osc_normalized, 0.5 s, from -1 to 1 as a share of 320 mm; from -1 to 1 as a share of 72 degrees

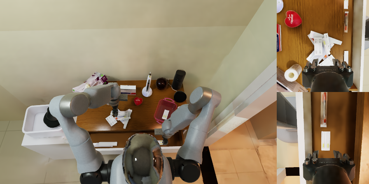R 256 -202 -95, 0 0 -100, 100 -3 0, 51. L 420 146 103, -1 0 -100, -100 3 1, 51. Camera -100 25 1240, 52 -3 -85, -5 -100 1

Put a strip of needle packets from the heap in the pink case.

[0.001, -0.001, 0.000, 0.000, 0.000, 0.000, 0.00, 0.058, -0.033, 0.013, -0.001, 0.001, -0.008, 0.01]
